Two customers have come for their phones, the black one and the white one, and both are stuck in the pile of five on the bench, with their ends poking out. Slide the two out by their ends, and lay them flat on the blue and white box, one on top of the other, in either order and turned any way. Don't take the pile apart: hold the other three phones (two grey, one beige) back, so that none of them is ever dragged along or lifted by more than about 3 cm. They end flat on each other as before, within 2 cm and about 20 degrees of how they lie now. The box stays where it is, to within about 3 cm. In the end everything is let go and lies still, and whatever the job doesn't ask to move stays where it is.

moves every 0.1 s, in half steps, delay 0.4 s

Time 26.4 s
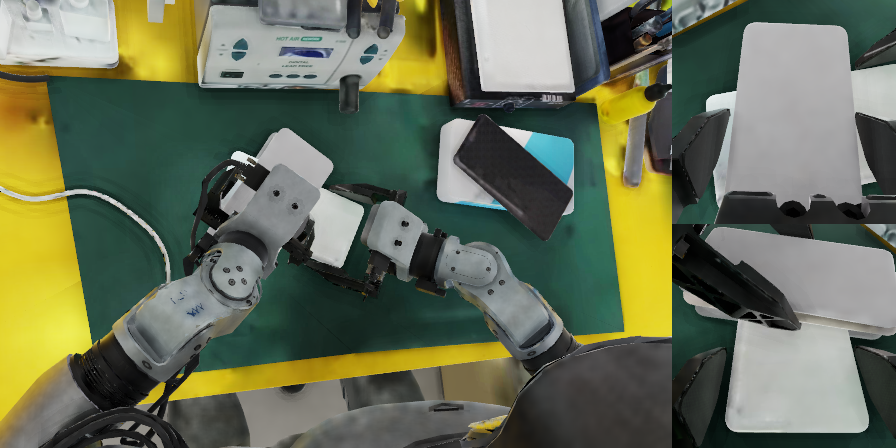C571 R548668271421553531538502593081e611633219 L535666277539564566586500449081e483631220

hold
R501502502 L500500500501502502460
R501504502 L500500500501502502460
R501504502 L500500500501500502460
L500500500500500500460
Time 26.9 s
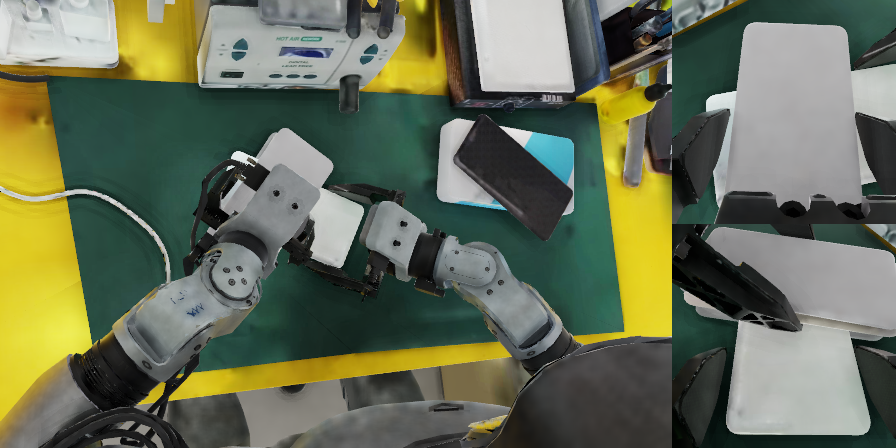C571 R547668271421553531537501593081e611633219 L535666277539564566586500449081e483631220

L500500500500500500460
hold
R501500502500498500460
R501500502500498500460
R500500500501498502460
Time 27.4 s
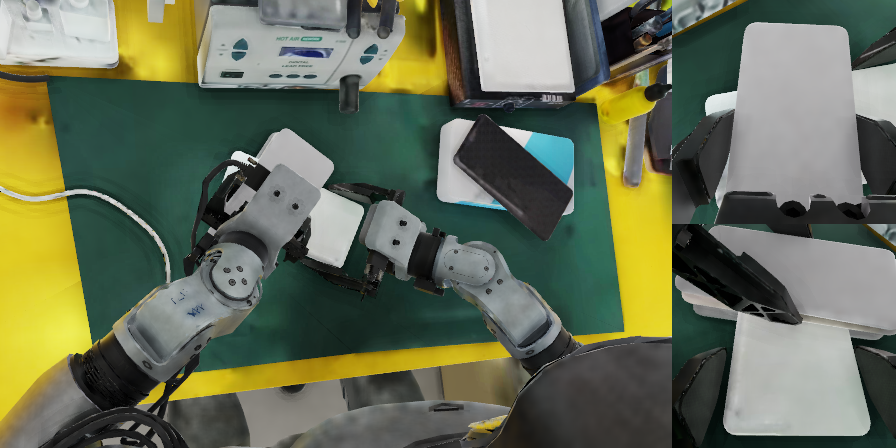C571 R547669272421553531538501593081e611633219 L535666277539564566586500449071e483631220

R502500499501500502460
R502500499500500500460
hold
hold
R507500496
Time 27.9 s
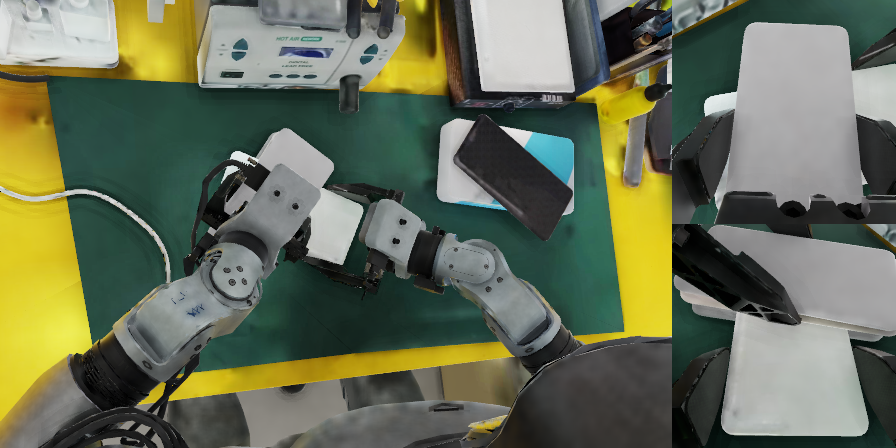C571 R547669272421553531537501593077e611633220 L535666278539564566586500449071e483631220

R514500491
R529500480
R543500471
R556498465
R563498461
R567492459499500496490
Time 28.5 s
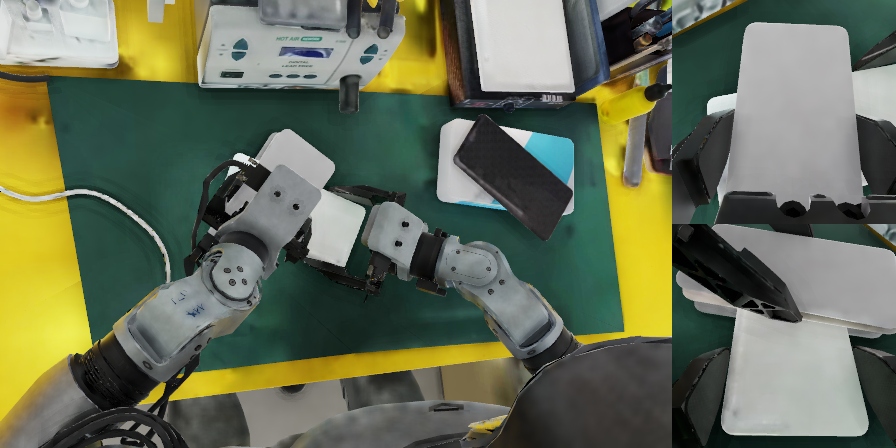C571 R548669271421553531537501593077e612632218 L535666277540564566586500448071e483631220

R565486460498500492490
R565478462496500489490 L499502503
R563474462494502489490 L499506503
R568452484500502500490 L499508503
R568426507506500513490 L504504505
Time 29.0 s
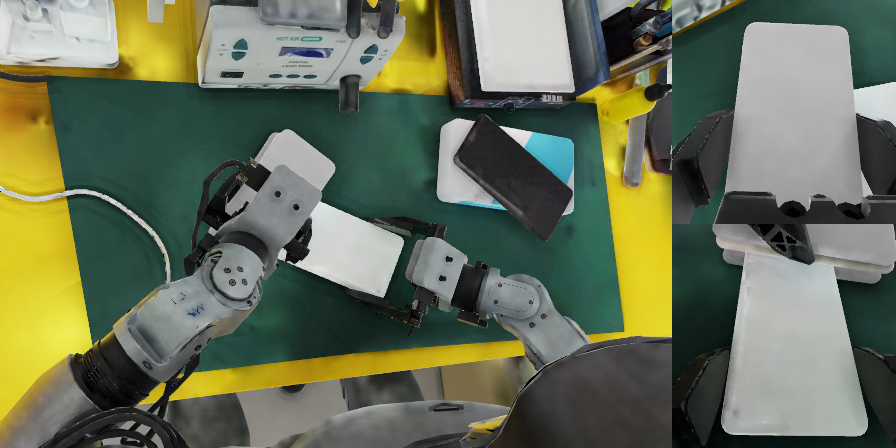C571 R561669262422555530536501593077e620625208 L535666277540564566586500448071e483631220

R579422535513504519490 L503502503
R590430549512510517490e507480489 L505498503
R600456566508518512490e502500506 L504496501
R605476577506522504490 L504496501
R608492580503526501490 L504496501
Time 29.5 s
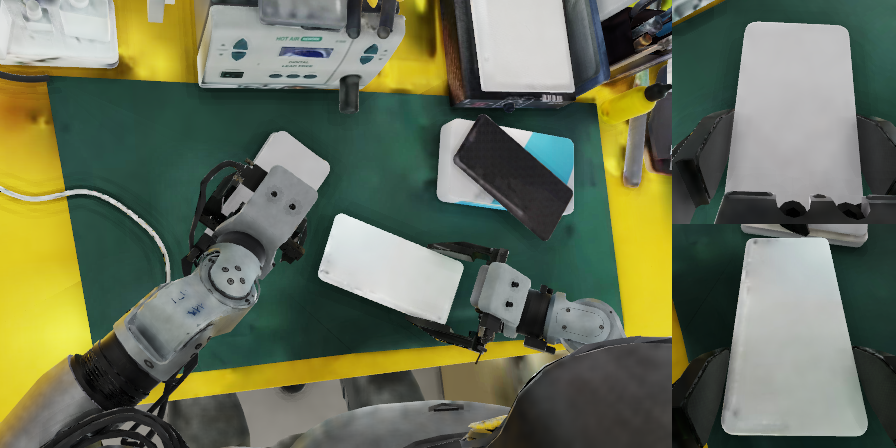C571 R577661256424558528536502593077e627613201 L534668277539565566586501449071e483631220

R612498579500526500490 L504496501
R606500573500522500490 L504496501
R600500566500518500490 L504496501
R583506549498512501490 L504496501
R574512539498508501490 L504496501
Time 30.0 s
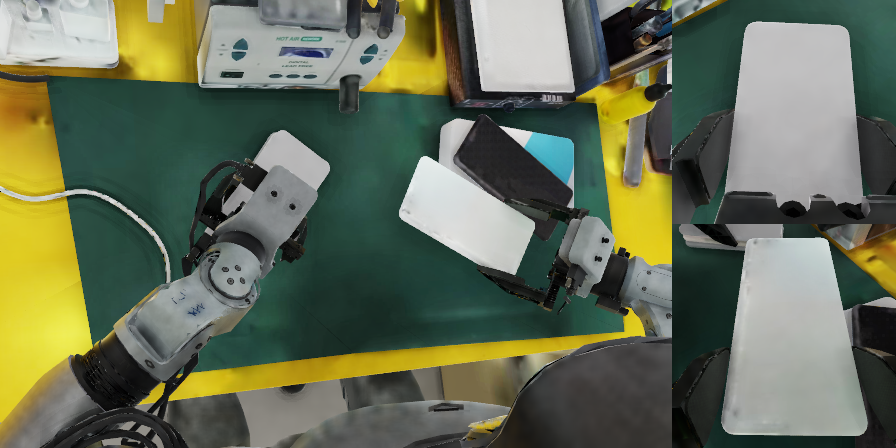C571 R597655270424553539546501589077e628613206 L534668278539564566586501449071e483631220

R549522520 L504496501
R532528507 L503496501
R518524498
R513512502 L503498501
R511502503
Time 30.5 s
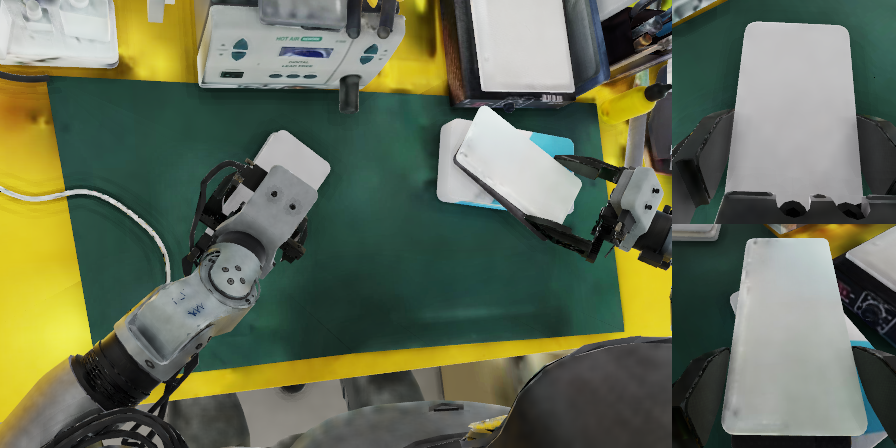C571 R613657283427552545553502585077e627617219 L535668278539564566586501449071e483631220

R509498503
R509498503
R509498503
R509496501
R509498501
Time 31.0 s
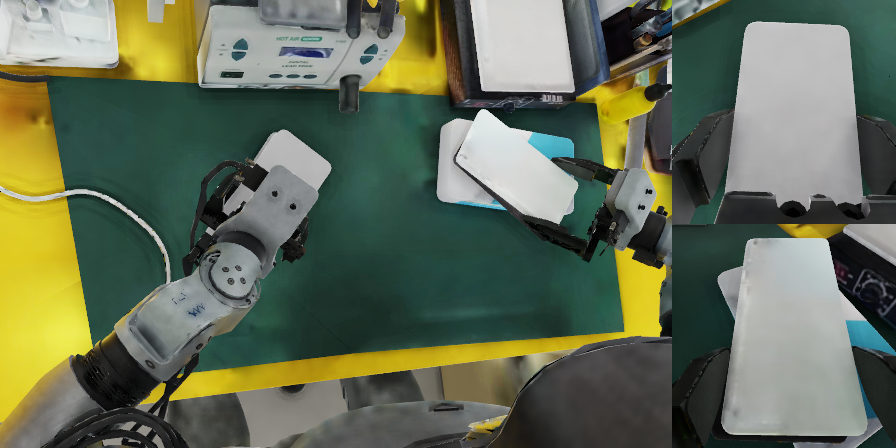C571 R615661283427552544553502585077e625619222 L535668278539564566586501449071e483631220

R507496502
R509498501
R509498501
R509498501
R509496501
R509496501
R509496501
R509496501
R509498501
R509498501
R509496501
R509496501
R507496502
R507496502
R507496502
R509498501
R508498499
R507498502
R506496500
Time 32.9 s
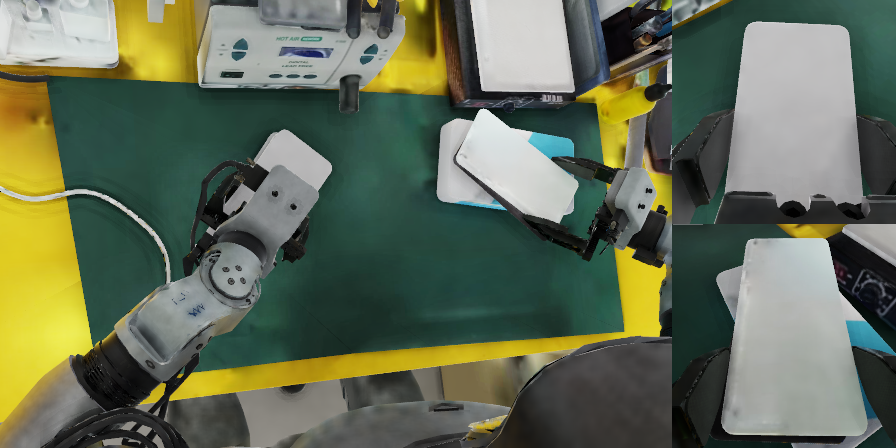C571 R615661283427552544553502585077e625619223 L535668278539564566586500449071e483631220

R506498500
R506498500500504500514 L500500500500500500514
R507498502500504500505 L500500500500500500512
R506496500 L500500500500500500510
R505494503
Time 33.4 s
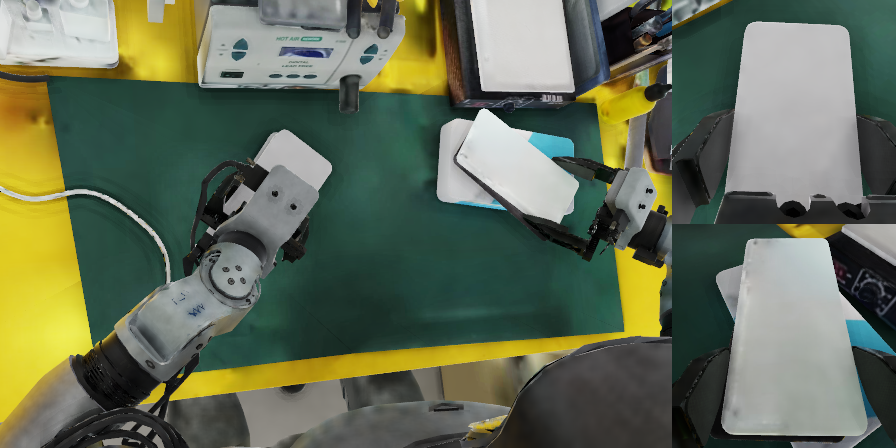C571 R615661283427552545553502585077e625619223 L535668278539564566586500449071e483631220

R505494503
R506494504
R508494504
R508494504
R508494504
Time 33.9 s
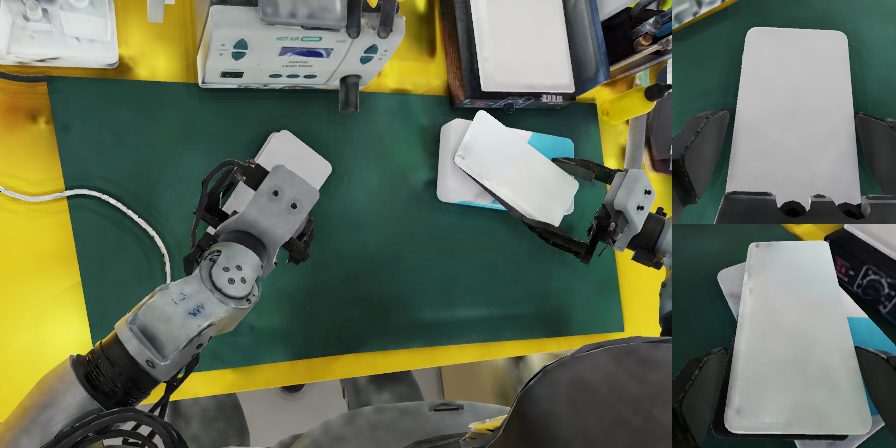C571 R615661283428553544554503584081e625619222 L535668278540563567586500449081e483631220

R509486503 L499494498
R511476503 L497488497
R513454494 L496472495
R515436487 L494460494
R513428477 L492452490
R510428472505502503500 L492448490
R508442479505502503500 L492450490
R505454490507500502500e512462479 L494456489
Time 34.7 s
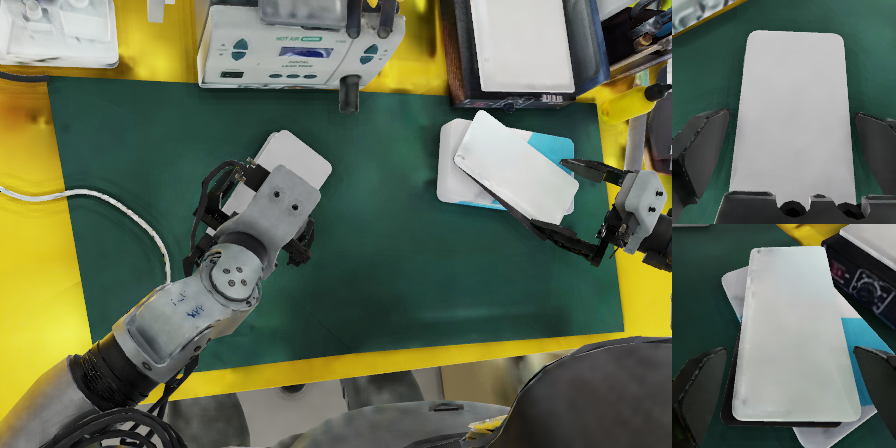C571 R617658281428554544554503584081e627616220 L535665277539564566586501449081e483631220

R504470501507502502500e508474493 L495468491
R503484503 L498478494
R501492504 L497488497
R505494503 L497496499
R506494504
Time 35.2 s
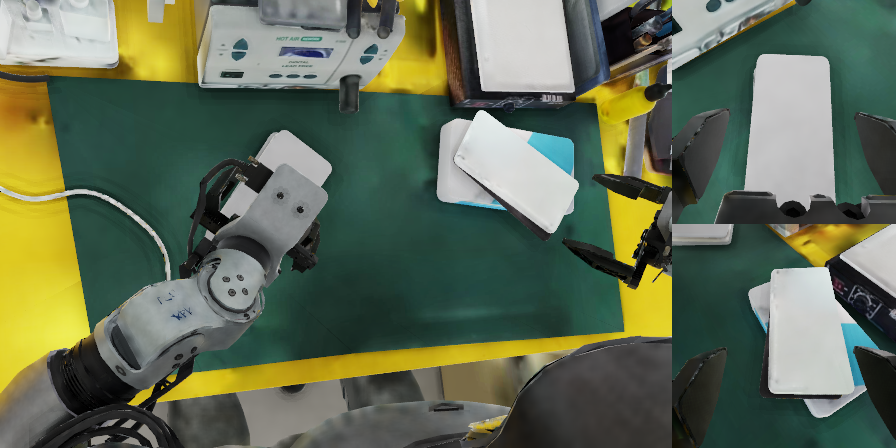C571 R619647275428554544554503584081e630609212 L533655275539563567586501449081e481628222

R508494504
R507494502
R507494502
R505494503
R506494504
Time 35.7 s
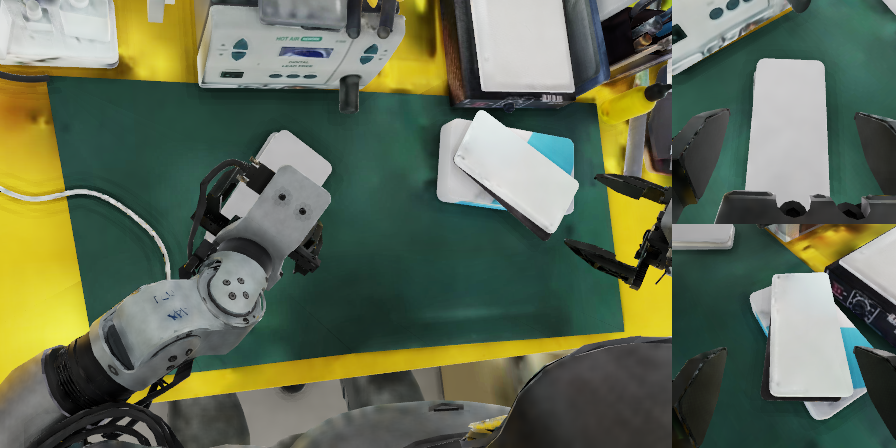C571 R618646275428553545554502584081e631607211 L533653275540563566586500448081e480627223

R508494504
R508494504
R508494504
R506494504
R506494504
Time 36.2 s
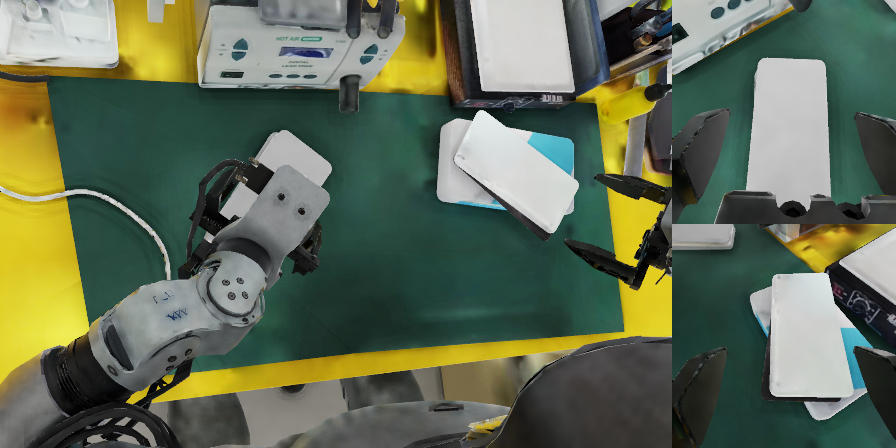C571 R618646275428553545554502584081e631607211 L533653275539563567586501449081e480627223

R505494503
R505494503
R507494502
R508494504
R508494504
R508494504
R508494504
R508494504
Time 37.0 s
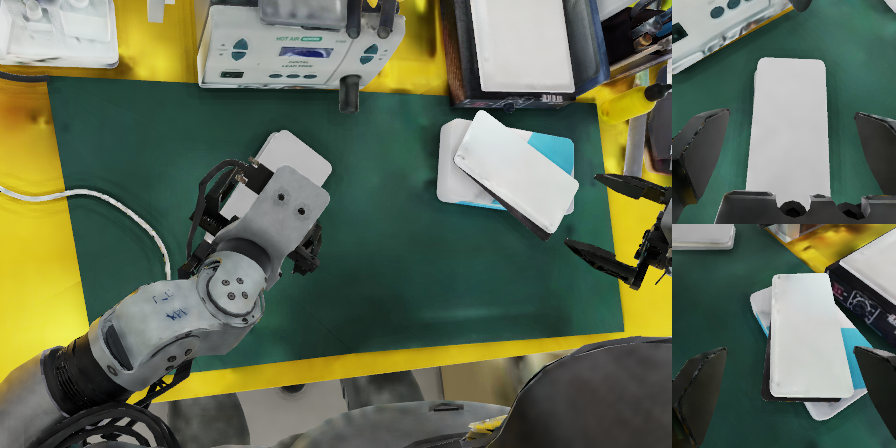C571 R618646275428553545554502584081e631607211 L533653275540563566586500449081e480627223

R508494504
R508494504
R508494504
R506494504
R503496503
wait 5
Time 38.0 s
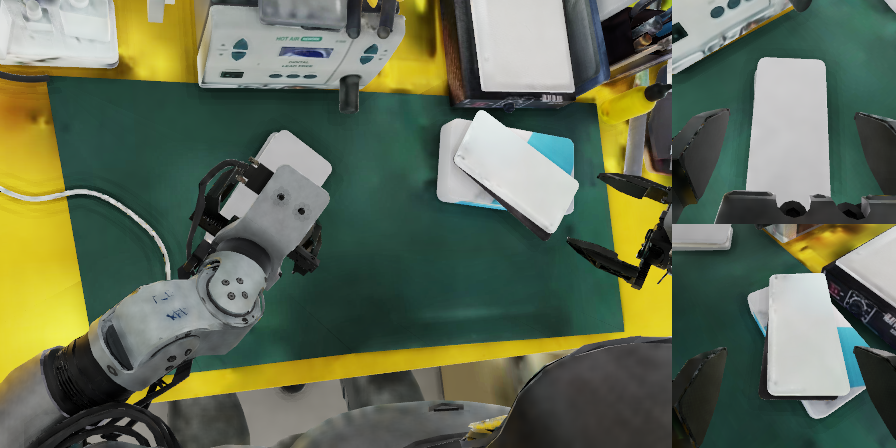C571 R619646275428552546555502584081e631607211 L533653275540563566586500449081e480627223

hold
hold
hold
hold
hold
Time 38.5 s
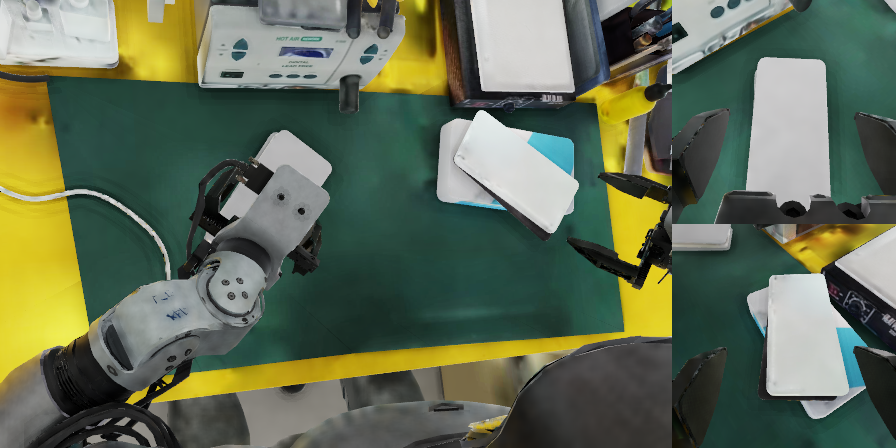C571 R619646276428552546555502584081e631607211 L533653275540563566586500449081e480627223

hold
hold
hold
hold
hold
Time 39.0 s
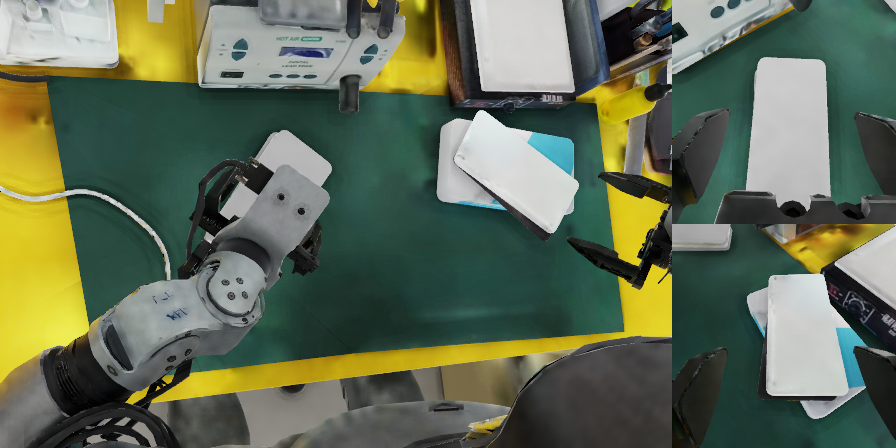C571 R619646276428552546555502584081e631607211 L533653275540563566586500449081e480627223

done
